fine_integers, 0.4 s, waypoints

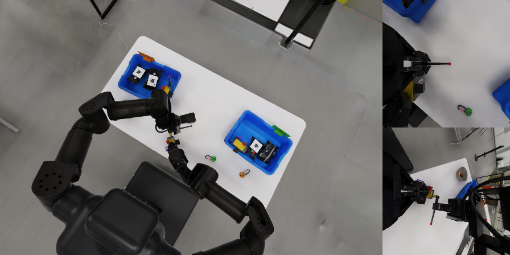R 312 61 92, 36 62 -70, 87 -50 -1, 0. L 409 86 50, 8 -10 -99, -72 -69 1, 13. Camera 292 -82 1152, 15 9 -98, 52 -85 0
31208,6125,9202,-22337,-12855,-9419,0,40948,8645,5015,28264,-12066,1776,1282

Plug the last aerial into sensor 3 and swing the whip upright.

31007,5758,8614,-22450,-12937,-9250,0,41273,8995,5156,28397,-12136,1801,0
